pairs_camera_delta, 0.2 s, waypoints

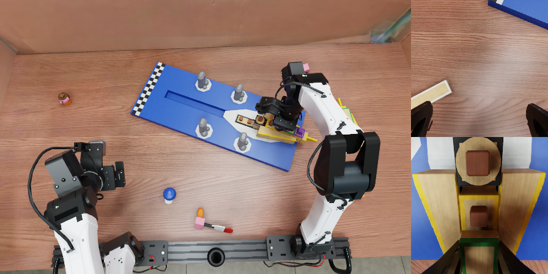R 250 -41 898, -1 36 93, 37 -87 34, 31. L -283 86 762, -3 -24 97, 100 -5 2, 89. Camera 909, 0 -36 -93

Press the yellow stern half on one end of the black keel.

R: position x=-1 y=+19 z=+21 rotation rx=-3.4 ry=+0.9 rz=-0.9 grip=-13 | L: position x=+0 y=+0 z=+0 rotation rx=+0.0 ry=+0.0 rz=+0.1 grip=+1
